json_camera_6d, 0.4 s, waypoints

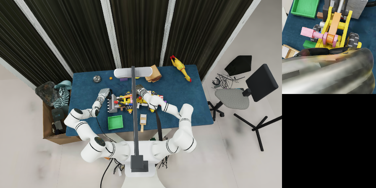R -56 18 1360, -43 62 65, -37 -78 50, 0, tips -3 96 109, -19 100 141, -18 82 83, -33 77 73, -53 77 67. L -252 23 1467, 57 32 76, -11 -89 45, 4, tips -6 99 127, 14 104 154, 19 77 104, 39 77 99, 54 76 80. Camera 1356, 0 -45 -89
{"right": {"position": [-0.056, 0.018, 1.360], "rotation": [-0.822, 0.026, -0.569, -0.371, -0.783, 0.499], "gripper": 0.000, "thumb": [-0.003, 0.096, 0.109], "index": [-0.019, 0.100, 0.141], "middle": [-0.018, 0.082, 0.083], "ring": [-0.033, 0.077, 0.073], "little": [-0.053, 0.077, 0.067]}, "left": {"position": [-0.252, 0.023, 1.467], "rotation": [-0.813, 0.339, 0.474, -0.106, -0.886, 0.452], "gripper": 0.004, "thumb": [-0.006, 0.099, 0.127], "index": [0.014, 0.104, 0.154], "middle": [0.019, 0.077, 0.104], "ring": [0.039, 0.077, 0.099], "little": [0.054, 0.076, 0.080]}}

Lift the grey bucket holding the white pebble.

{"right": {"position": [-0.054, 0.019, 1.362], "rotation": [-0.827, 0.025, -0.562, -0.367, -0.781, 0.506], "gripper": 0.000, "thumb": [-0.003, 0.096, 0.109], "index": [-0.019, 0.100, 0.141], "middle": [-0.018, 0.082, 0.083], "ring": [-0.033, 0.077, 0.073], "little": [-0.053, 0.077, 0.067]}, "left": {"position": [-0.267, 0.000, 1.420], "rotation": [-0.926, 0.256, 0.278, -0.109, -0.886, 0.452], "gripper": 0.000, "thumb": [-0.006, 0.099, 0.127], "index": [0.014, 0.104, 0.154], "middle": [0.019, 0.077, 0.104], "ring": [0.039, 0.077, 0.099], "little": [0.054, 0.076, 0.080]}}
